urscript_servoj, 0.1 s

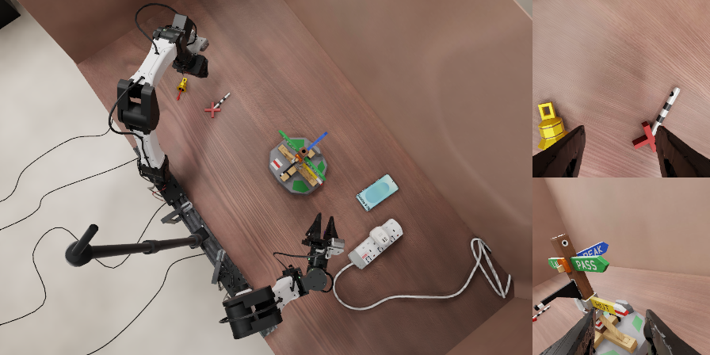R joints -15 89 22 73 -59 23, 355 -193 211, 72 69 4, 67 -67 -31, 33. L joints 38 111 88 -64 14 6, 318 462 98, 19 -16 -97, 54 -81 23, 52. Camera 181 -132 1406, 8 12 -99, 81 -58 0
servoj([-0.2607, 1.5520, 0.3849, 1.2747, -1.0342, 0.3979]) # right
rq_move(169) # right
servoj([0.6714, 1.9383, 1.5363, -1.1145, 0.2477, 0.1014]) # left
rq_move(119) # left

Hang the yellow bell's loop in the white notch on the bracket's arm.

servoj([-0.3170, 1.5548, 0.4147, 1.2745, -1.1250, 0.2507]) # right
rq_move(168) # right
servoj([0.7126, 2.0537, 1.6496, -1.2460, 0.0999, 0.0720]) # left
rq_move(117) # left
